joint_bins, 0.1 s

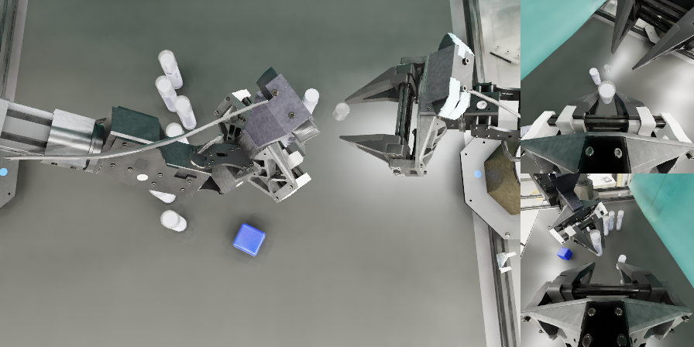R joints -10 -30 67 2 -7 -2, 57 -151 151, 15 84 -52, 99 -17 1, 48. L joints -6 20 12 62 34 -87, 44 -69 115, 44 -61 -66, -82 -58 -2, 21. Camera -137 -3 677, 21 -3 -98, 1 -100 4

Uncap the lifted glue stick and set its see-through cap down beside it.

128 128 128 128 128 128 225 129 129 127 128 127 128 64
